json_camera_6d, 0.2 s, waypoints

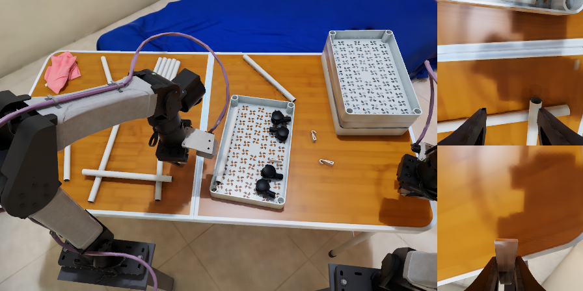R 430 104 667, 3 49 87, 89 38 -25, 11. L -93 27 725, 9 52 85, -11 85 -51, 40. Camera 731, -5 -50 -87
{"right": {"position": [0.430, 0.104, 0.667], "rotation": [0.454, -0.780, 0.430, 0.891, 0.383, -0.245], "gripper": 0.011}, "left": {"position": [-0.093, 0.027, 0.725], "rotation": [0.990, 0.049, -0.131, -0.110, 0.853, -0.510], "gripper": 0.040}}

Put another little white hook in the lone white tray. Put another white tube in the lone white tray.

{"right": {"position": [0.412, 0.088, 0.667], "rotation": [0.315, -0.834, 0.452, 0.948, 0.260, -0.182], "gripper": 0.006}, "left": {"position": [-0.136, 0.029, 0.714], "rotation": [0.988, 0.072, -0.139, -0.133, 0.858, -0.497], "gripper": 0.041}}
